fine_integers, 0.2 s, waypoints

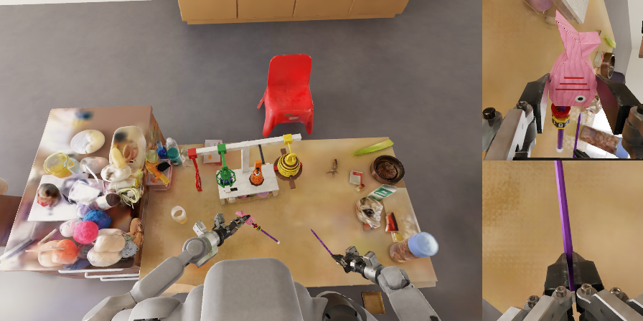R 224 -406 97, 42 44 -80, 57 -81 -14, 7. L 382 -16 207, 53 -66 -53, 28 -46 84, 42. Camera 32 10 1451, 46 -1 -89, -4 -100 -1
22352,-40558,9701,-26019,-7574,-7933,735,38245,-1641,20681,20657,6418,4314,4164

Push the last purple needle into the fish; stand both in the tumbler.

23285,-37041,10922,-25399,-8072,-8086,0,38400,-3139,20894,20525,5401,4392,0
